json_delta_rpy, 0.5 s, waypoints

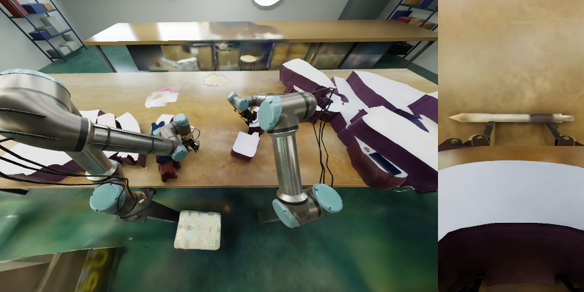R 641 -303 22, -13 -65 -75, -98 20 1, 74. L 375 192 14, 0 0 -100, -24 -97 0, 58. Camera -118 -18 777, 57 1 -82, 0 -100 -1

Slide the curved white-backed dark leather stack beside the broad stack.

{"right": {"position": {"x": -10.6, "y": -41.8, "z": 0.0}, "rotation": {"roll": 0.0, "pitch": 0.0, "yaw": 0.1}}, "left": {"position": {"x": 42.5, "y": -9.8, "z": 0.6}, "grip": 0.65}}
